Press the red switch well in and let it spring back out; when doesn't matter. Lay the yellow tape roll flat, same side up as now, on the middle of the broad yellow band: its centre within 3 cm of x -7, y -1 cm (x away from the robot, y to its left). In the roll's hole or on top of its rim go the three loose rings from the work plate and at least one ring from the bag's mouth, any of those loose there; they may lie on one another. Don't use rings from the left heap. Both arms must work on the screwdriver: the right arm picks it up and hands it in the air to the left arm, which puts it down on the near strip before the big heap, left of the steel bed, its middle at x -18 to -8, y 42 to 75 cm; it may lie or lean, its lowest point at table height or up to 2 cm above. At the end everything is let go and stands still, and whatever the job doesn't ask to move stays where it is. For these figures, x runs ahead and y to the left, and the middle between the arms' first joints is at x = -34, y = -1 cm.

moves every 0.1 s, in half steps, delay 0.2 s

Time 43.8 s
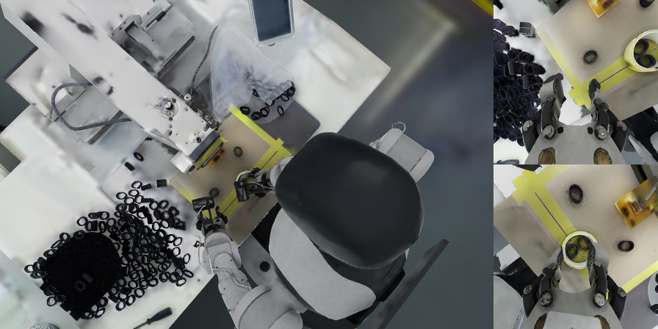C581 R495815277438578495477489597046e611775295 L464811254476579557596511526045e513761147

R480504572504498520500 L506508534504514502500
R482506571504498520500 L510514549505520503500
R484508567503496519500 L512518553505522503500
R491506545501498510500 L506512534504514502500
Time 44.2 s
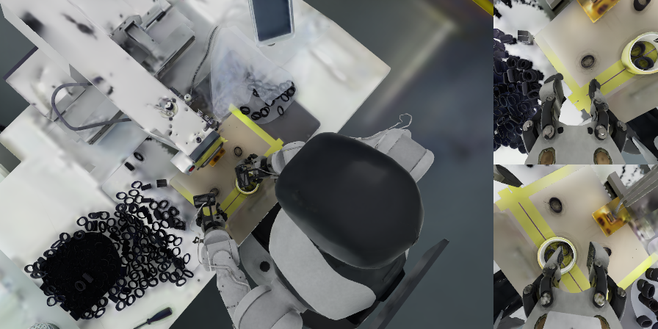C581 R490814289427568494477484596046e615772302 L465812259479577560597511520045e511762149

R493504541501500507506 L505510530504512502505
R487500535502498511506 L508510530504514502505
R490504540503498510500 L508512530503514503500
R492504531501498507500 L504510523501510502500
